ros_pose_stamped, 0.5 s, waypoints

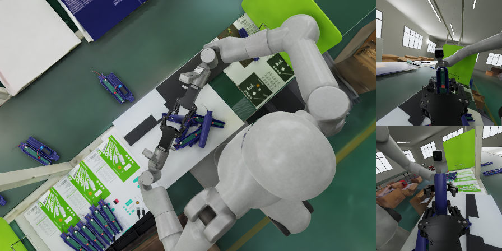R 292 91 169, -39 92 -6, 90 37 -24, 36. L 293 112 203, 43 -87 25, -90 -37 25, 59. Camera 187 141 1274, 5 -4 -100, -64 -77 0
right_pose: {position: {x: 0.2921, y: 0.0911, z: 0.1692}, orientation: {x: -0.473, y: -0.553, z: -0.306, w: 0.614}}
right_gripper: {position: 0.0356}
left_pose: {position: {x: 0.2932, y: 0.1121, z: 0.2033}, orientation: {x: 0.559, y: -0.254, z: 0.609, w: 0.502}}
left_gripper: {position: 0.0589}

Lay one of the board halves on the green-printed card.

right_pose: {position: {x: 0.2921, y: 0.0910, z: 0.1691}, orientation: {x: -0.473, y: -0.553, z: -0.306, w: 0.614}}
right_gripper: {position: 0.0000}
left_pose: {position: {x: 0.2934, y: 0.1110, z: 0.2043}, orientation: {x: 0.559, y: -0.254, z: 0.610, w: 0.501}}
left_gripper: {position: 0.0000}
